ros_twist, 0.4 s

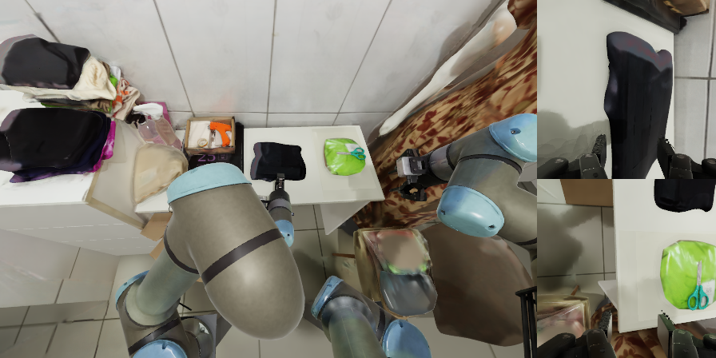R 399 -361 263, 26 0 -96, 96 -4 26, 46. L 526 -45 44, 85 -10 -51, 51 -6 86, 51. Camera 144 48 798, 46 -6 -89, -6 -100 3

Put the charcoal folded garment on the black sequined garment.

right_twist: {linear: {x: 0.000, y: 0.000, z: 0.000}, angular: {x: 0.00, y: 0.00, z: 0.00}}
right_gripper: {position: 0.046}
left_twist: {linear: {x: -0.022, y: 0.007, z: 0.038}, angular: {x: 0.01, y: 0.13, z: 0.00}}
left_gripper: {position: 0.069}
